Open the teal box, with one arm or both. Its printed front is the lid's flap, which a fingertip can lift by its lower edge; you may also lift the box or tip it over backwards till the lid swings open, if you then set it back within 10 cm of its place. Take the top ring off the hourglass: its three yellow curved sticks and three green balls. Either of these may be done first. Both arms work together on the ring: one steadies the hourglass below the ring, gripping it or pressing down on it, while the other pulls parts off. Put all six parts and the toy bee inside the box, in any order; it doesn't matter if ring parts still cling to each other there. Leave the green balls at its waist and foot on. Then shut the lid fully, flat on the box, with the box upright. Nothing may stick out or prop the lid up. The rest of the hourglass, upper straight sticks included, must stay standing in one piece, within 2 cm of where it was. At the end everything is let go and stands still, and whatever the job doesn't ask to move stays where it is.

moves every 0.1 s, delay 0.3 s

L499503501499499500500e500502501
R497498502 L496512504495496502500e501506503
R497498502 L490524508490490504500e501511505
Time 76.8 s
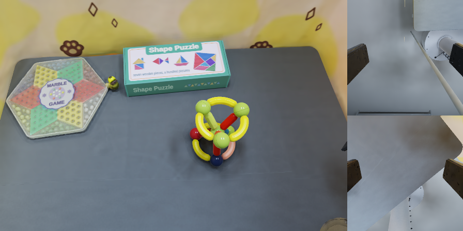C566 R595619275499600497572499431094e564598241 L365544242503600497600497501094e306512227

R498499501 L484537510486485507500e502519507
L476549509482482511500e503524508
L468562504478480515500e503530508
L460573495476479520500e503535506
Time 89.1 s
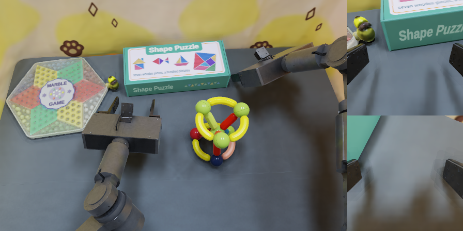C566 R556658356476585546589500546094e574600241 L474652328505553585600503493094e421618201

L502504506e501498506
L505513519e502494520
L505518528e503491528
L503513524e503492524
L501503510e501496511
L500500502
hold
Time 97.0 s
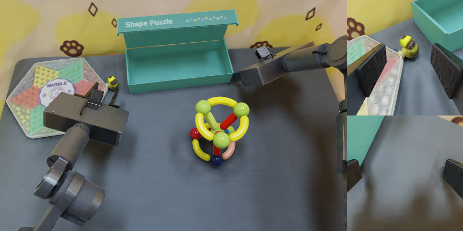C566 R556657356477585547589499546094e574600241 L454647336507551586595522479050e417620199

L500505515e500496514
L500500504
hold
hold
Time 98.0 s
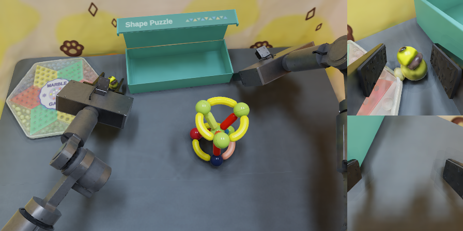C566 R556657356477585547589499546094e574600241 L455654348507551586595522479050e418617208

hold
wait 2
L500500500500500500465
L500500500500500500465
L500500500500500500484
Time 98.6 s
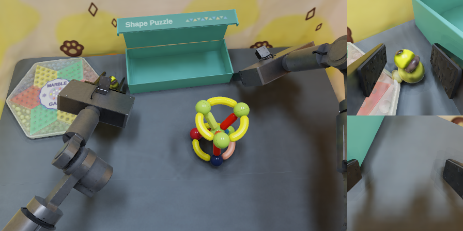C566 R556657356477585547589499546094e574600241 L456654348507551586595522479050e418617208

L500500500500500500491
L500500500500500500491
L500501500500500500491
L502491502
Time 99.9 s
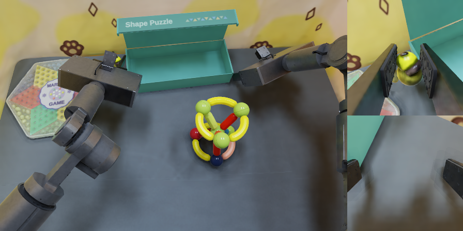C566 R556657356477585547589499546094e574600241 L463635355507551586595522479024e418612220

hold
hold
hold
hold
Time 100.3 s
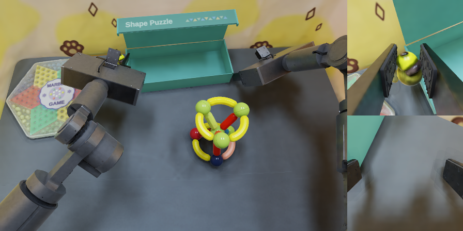C566 R556657356477585547589499546094e574600241 L465635355508551586595521478024e418611221

L513502503e501496507
L536507508499503499490e504487521
L544510513499504499490e505480530
L530507511e504483524
L511503506e502492510
L501501501
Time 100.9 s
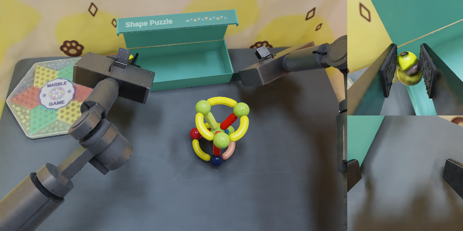C566 R556657356477585547589499546094e574600241 L475639358510552585595520476024e419608226

hold
hold
hold
L503505502e501498502
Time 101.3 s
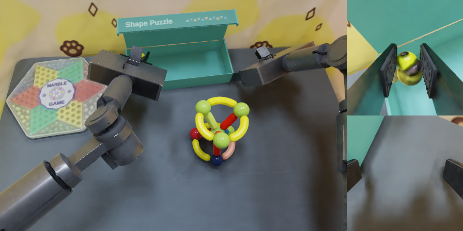C566 R556657356477585547589499546094e574600241 L478639359511552585595520476024e420604232

L507515506e502493509
L506523512500499501490e503487515
L500525516501498502490e504484518
L491523517501498502490e504485516
L491513513e502490510
L497503505e501496504
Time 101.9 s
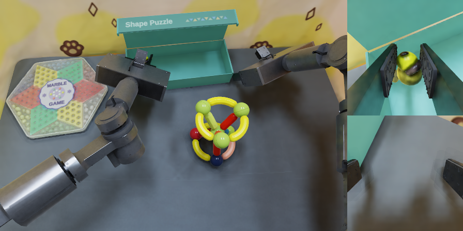C566 R556657356477585547589499546094e574600241 L480649364509552585595520478024e421600236

hold
hold
hold
hold
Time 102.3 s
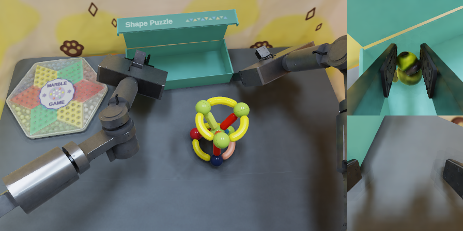C566 R556657356477585547589499546094e574600241 L477652367507552585595521479024e421597239

L500500500500499500528
L499500500500499500528
L500499500500500500513
hold
hold
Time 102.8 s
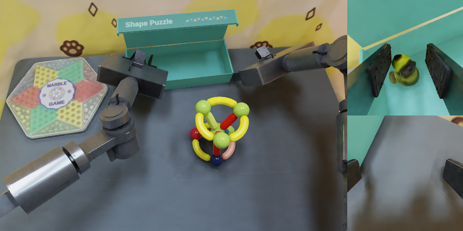C566 R556657356477585547589499546094e574600241 L478652367507551585595521479052e422597239

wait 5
L501497497e499502498
L503490490e495508493
L503481483e491513488
L499476479e489517485
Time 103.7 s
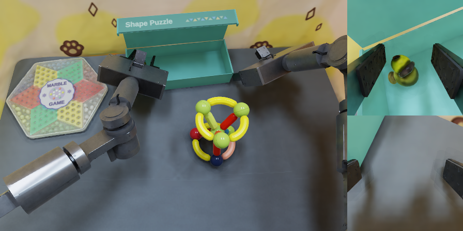C566 R556657356477585547589499546094e574600241 L477651366507551585595522479052e421598238

L495477479e489516485
L493487485e492511489
L497496495e497504496
hold
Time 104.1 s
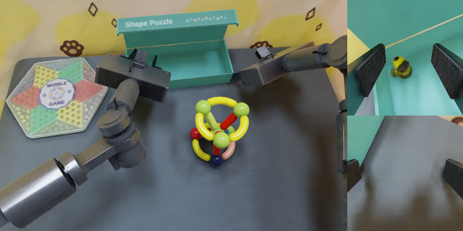C566 R556657356477585547589499546094e574600241 L479641358507551586595522479052e419602234

hold
hold
hold
L510502491501502497500e500507490
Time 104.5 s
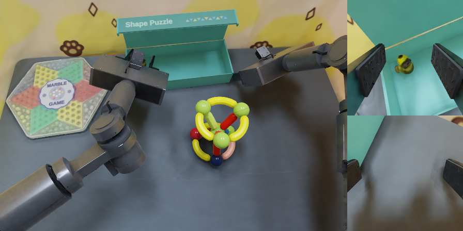C566 R556657356477585547589499546094e574600241 L479639357508551586595521479052e417606229

L534506468504508490500e500521466
L553505443507513484500e500533439
L553498429509514482500e501534424
L540494430507512484500e501526425
L522495451504507490500e500515448
L507500479501502496500e500505479
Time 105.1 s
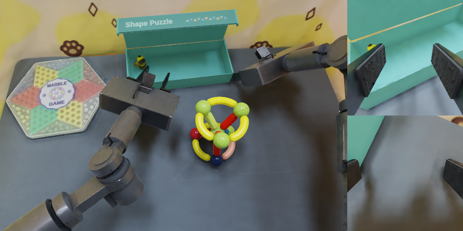C566 R556657356477585547589499546094e574600241 L495641336531539587593505465052e417614213

L501500496
hold
hold
hold
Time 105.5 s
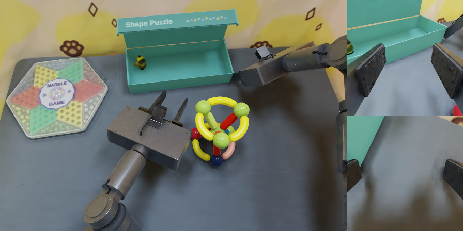C566 R556657356477585547589499546094e574600241 L501640324540533586591498459052e416620196

L508497483504505499500e490504491
L526495440509516498500e469512469
L541500397511525498500e455515453
L533504405507522498500e462510460
L514505453502511500500e482504481
L501502491
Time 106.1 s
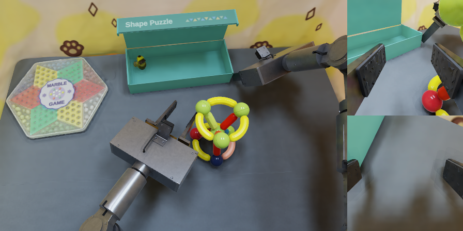C566 R556657356477585547589499546094e574600241 L513636300558521578580500440052e409623189

hold
hold
hold
L506501511501499500500e514498501
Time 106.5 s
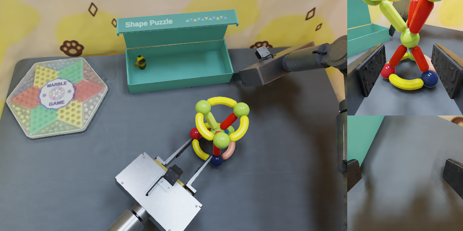C566 R556657356477585547589499546094e574600241 L515638288566520573574501433052e403624182

L520503531502498500500e538494511
L535507537501500500500e552488519
L535505525499502500500e543488517
L516500509e518494507
L504499501
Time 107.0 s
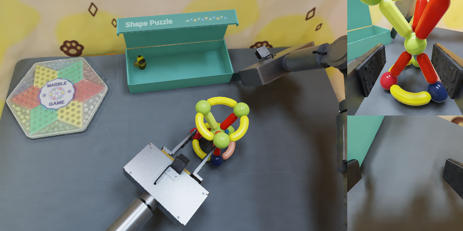C566 R556657356477585547589499546094e574600241 L523640299565519574575502434052e411623184

hold
hold
hold
L499502500e506499494
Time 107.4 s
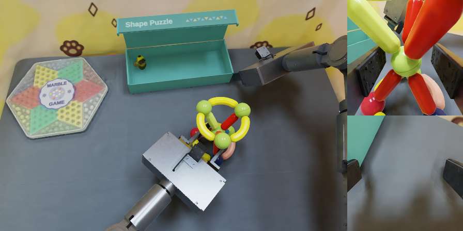C566 R556657356477585547589499546094e574600241 L529639300566519573574500433052e420620187

L497505500e508499491
L498506500e505499494
L499504500e502500498
hold
hold
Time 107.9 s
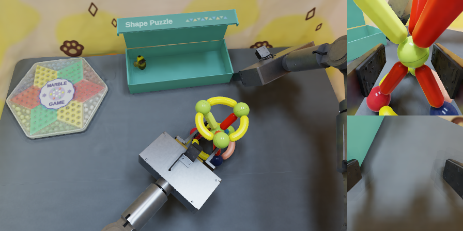C566 R556657356477585547589499546094e574600241 L526642301566520573574501433052e421620185

hold
hold
L501499500e500500500
L503497500e502499500
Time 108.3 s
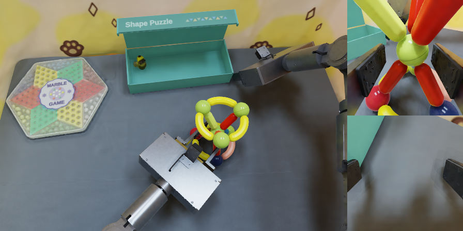C566 R556657356477585547589499546094e574600241 L527642301566520573574501433052e422620184

L503496499e503499499
L502498499e502499499
hold
hold
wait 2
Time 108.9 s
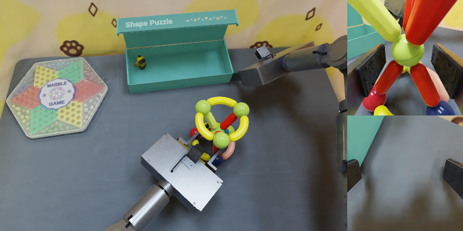C566 R556657356477585547589499546094e574600241 L527642301566520573574501433052e422620184

L500498501e504499497
L500496501e501500499
L500497500e497501502
Le498501501
hold
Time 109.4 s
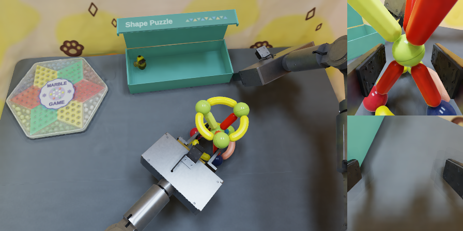C566 R556657356477585547589499546094e574600241 L528641301566520573574501433052e423620184

hold
hold
hold
L499500501e506498495
